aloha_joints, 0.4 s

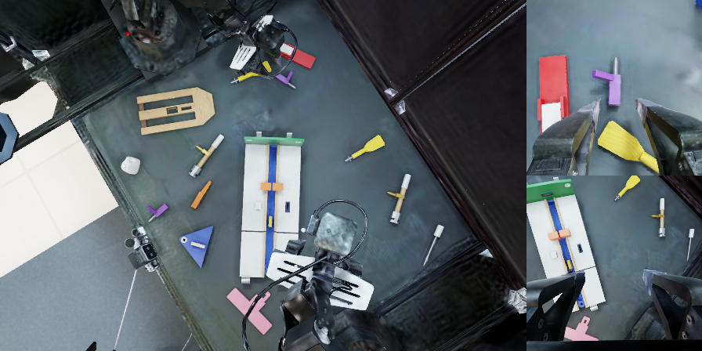R joints 8 -19 15 -25 87 57, 44 -173 282, 40 16 -90, 64 -75 15, 65. L joints 50 -7 66 -120 16 138, 203 233 45, 31 -59 -74, -89 -46 0, 34. Camera -4 -55 863, 5 8 -100, 85 -52 0
[0.878, -0.120, 1.149, -2.089, 0.277, 2.402, 0.53, 0.142, -0.324, 0.254, -0.433, 1.514, 0.990, 1.00]

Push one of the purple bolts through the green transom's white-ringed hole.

[0.883, -0.085, 1.147, -2.152, 0.299, 2.474, 0.53, 0.142, -0.324, 0.254, -0.433, 1.514, 0.990, 1.00]
